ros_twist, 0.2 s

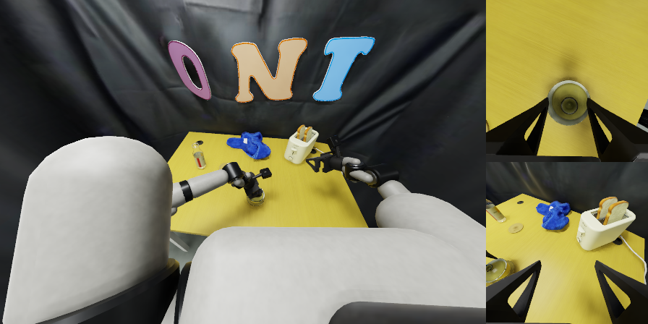R 526 -281 232, 78 36 -50, 42 -91 0, 89. L 439 -8 94, 17 -47 -87, -95 -32 -2, 64. Base. Camera 62 61 679, 70 0 -72, 1 -100 0

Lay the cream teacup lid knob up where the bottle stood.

right_twist: {linear: {x: 0.000, y: 0.000, z: 0.000}, angular: {x: 0.00, y: 0.00, z: 0.00}}
right_gripper: {position: 0.089}
left_twist: {linear: {x: -0.002, y: 0.003, z: -0.010}, angular: {x: 0.00, y: 0.00, z: 0.00}}
left_gripper: {position: 0.064}
cmd_vel: {linear: {x: 0.000, y: 0.000}, angular: {z: 0.00}}
